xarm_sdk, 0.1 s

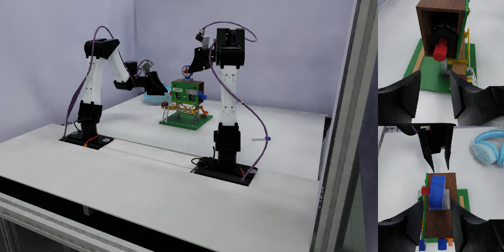R 378 8 262, 0 96 -26, 100 0 -2, 40. L 385 162 141, 17 -98 -1, -98 -17 0, 43. Camera -878 -591 513, 84 41 -36, 44 -90 0
right.set_servo_cartesian([378.2, 7.7, 262.2, -176.2, -74.7, 86.0])
right.set_gripper_position(358)
left.set_servo_cartesian([384.5, 162.2, 140.9, -161.8, -89.7, -98.2])
left.set_gripper_position(379)

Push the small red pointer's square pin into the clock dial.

right.set_servo_cartesian([379.1, 8.1, 261.7, -176.1, -74.4, 85.6])
right.set_gripper_position(354)
left.set_servo_cartesian([384.4, 162.2, 140.9, -161.5, -89.7, -98.5])
left.set_gripper_position(387)
